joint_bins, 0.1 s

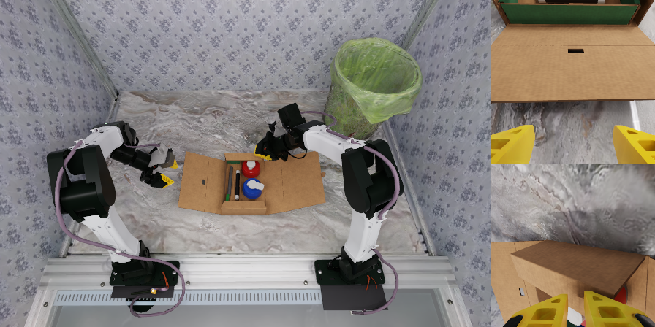R joints 22 111 76 -27 -33 42, 378 -48 76, 14 65 -75, -13 -73 -67, 10. L joints 11 108 72 -71 45 110, 298 247 82, -6 -72 -69, -100 4 5, 55. Camera -112 -1 853, 50 0 -87, 0 -100 -1

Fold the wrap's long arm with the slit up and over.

128 128 128 128 128 128 28 128 128 128 128 128 128 151
